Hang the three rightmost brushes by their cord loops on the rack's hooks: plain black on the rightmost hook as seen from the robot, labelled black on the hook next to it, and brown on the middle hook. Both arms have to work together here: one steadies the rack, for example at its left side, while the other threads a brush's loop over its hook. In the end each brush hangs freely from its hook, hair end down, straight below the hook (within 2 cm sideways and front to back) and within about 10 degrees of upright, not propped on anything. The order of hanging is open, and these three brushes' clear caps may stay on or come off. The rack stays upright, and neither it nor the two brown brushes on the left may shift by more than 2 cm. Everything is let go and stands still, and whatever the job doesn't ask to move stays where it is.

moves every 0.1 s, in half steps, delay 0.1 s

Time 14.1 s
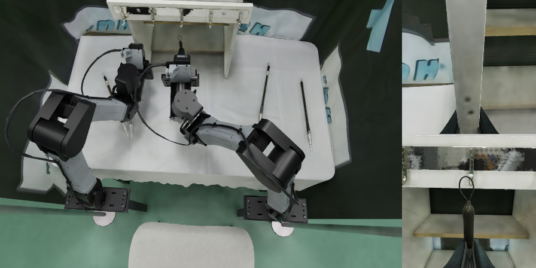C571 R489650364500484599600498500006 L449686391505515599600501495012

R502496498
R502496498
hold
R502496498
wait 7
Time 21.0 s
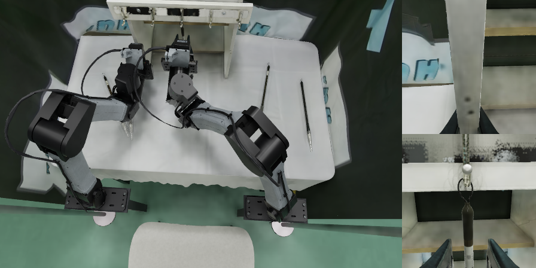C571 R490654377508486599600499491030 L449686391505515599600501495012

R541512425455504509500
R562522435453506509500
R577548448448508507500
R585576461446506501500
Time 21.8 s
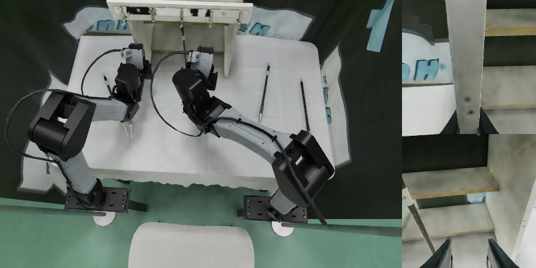C571 R505660365511524596599503488030 L449686391505515599600501495012

R577558484464500504500
R579554488464502506500
R579558488464500506500
R579560490464498506500
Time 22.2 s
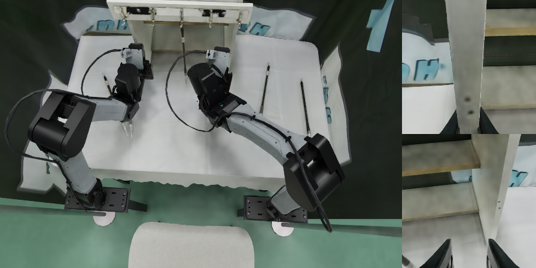C571 R518669366512542590599503485030 L449686391505515599600501495012

R582560494464498506500
R578558496464498506500
R574556496464498506500
R549542491472496505500
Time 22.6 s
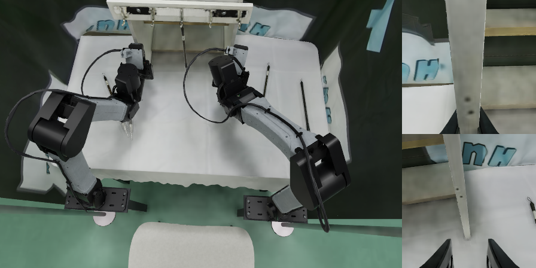C571 R530677369513554583598503482030 L449686391505515599600501495012

R546542495472494505500
R549546503472494505500
R560552512468494503500
R549544509474496501500
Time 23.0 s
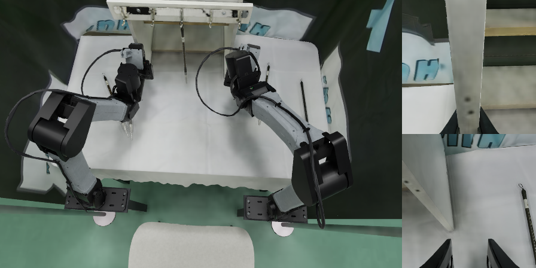C571 R541684371512566574598505480030 L449686391505515599600501495012

R545546507472494501500
R545546509472494503500
R554550517468494503500
R547542509474496503500
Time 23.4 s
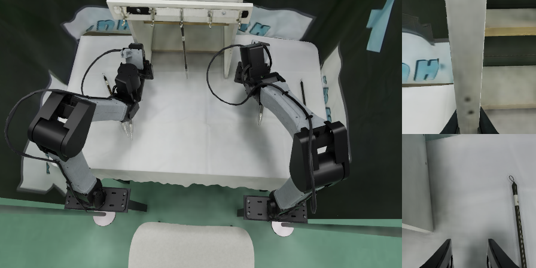C571 R548689374511573567598504480030 L449686391505515599600501495012

R545546505472496503500
R543548508468494503500
R548552515466494503500
R556558514462496504500
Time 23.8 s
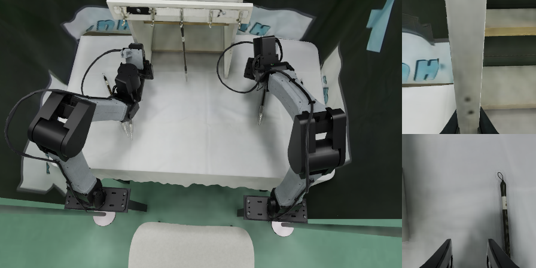C571 R557697381509582557598504478030 L449686391505515599600501495012

R551558505462496504500
R538552500464496506500
R525542491470494505500
R519536486470494505500
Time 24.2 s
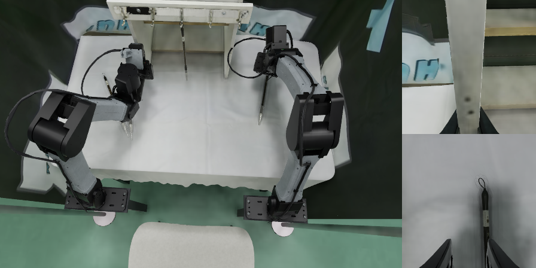C571 R565703385509588547597503476030 L449686391505515599600501495012

R516532484472496503500
R515528486474496503500
R512528483476498502500
R512526479478498502500
